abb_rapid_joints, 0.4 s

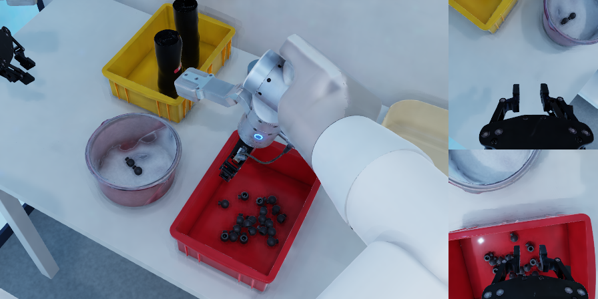R joints 105 18 -122 -76 65 36 42, 481 -19 97, 4 29 -96, 100 -7 2, 27. L joints -45 76 34 -99 -24 52 -70, 424 356 183, 30 -36 -88, -77 -64 0, 27. Camera 33 -265 853, 50 30 -81, 51 -86 0
T_ROB_R: MoveAbsJ [105.3,18.0,-122.0,-75.7,65.4,36.1,41.8], vmax, fine, tool0;
T_ROB_R: g_MoveTo 26.8;
T_ROB_L: MoveAbsJ [-45.2,76.3,34.4,-99.3,-23.8,52.1,-69.9], vmax, fine, tool0;
T_ROB_L: g_MoveTo 27.5;

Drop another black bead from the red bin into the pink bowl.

T_ROB_R: MoveAbsJ [102.5,21.4,-126.2,-72.1,58.0,27.7,47.5], vmax, fine, tool0;
T_ROB_R: g_MoveTo 27.0;
T_ROB_L: g_MoveTo 27.7;
